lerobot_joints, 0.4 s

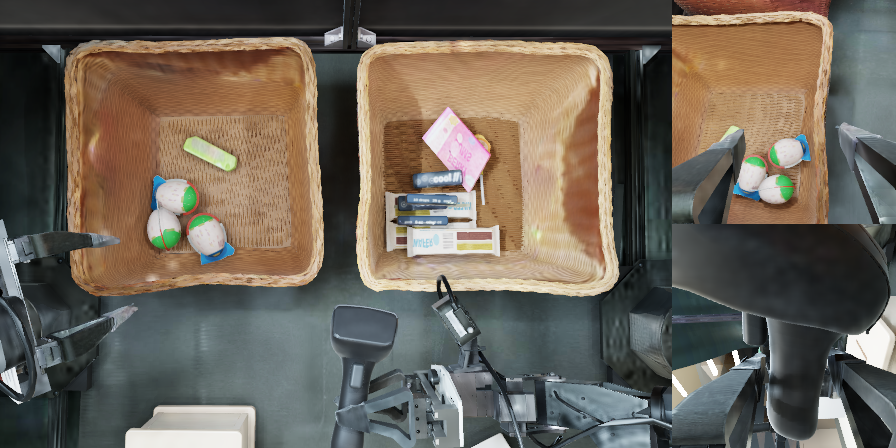R joints 8 -2 47 13 -45 82, -53 9 240, -1 100 -2, -1 -2 -100, 37. L joints 18 -52 41 2 52 9, 88 233 289, 25 -72 -65, -97 -20 -15, 59. Camera 115 20 801, 5 0 -100, 1 -100 0
{"right_j1.pos": 8.4, "right_j2.pos": -2.2, "right_j3.pos": 46.8, "right_j4.pos": 12.6, "right_j5.pos": -45.3, "right_j6.pos": 81.9, "right_grip.pos": 60, "left_j1.pos": 18.2, "left_j2.pos": -52.5, "left_j3.pos": 41.1, "left_j4.pos": 2.0, "left_j5.pos": 51.5, "left_j6.pos": 9.1, "left_grip.pos": 95}

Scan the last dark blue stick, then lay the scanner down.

{"right_j1.pos": 8.4, "right_j2.pos": -2.2, "right_j3.pos": 46.8, "right_j4.pos": 12.6, "right_j5.pos": -45.3, "right_j6.pos": 81.9, "right_grip.pos": 0, "left_j1.pos": 18.2, "left_j2.pos": -50.9, "left_j3.pos": 41.7, "left_j4.pos": 2.4, "left_j5.pos": 51.7, "left_j6.pos": 9.1, "left_grip.pos": 96}
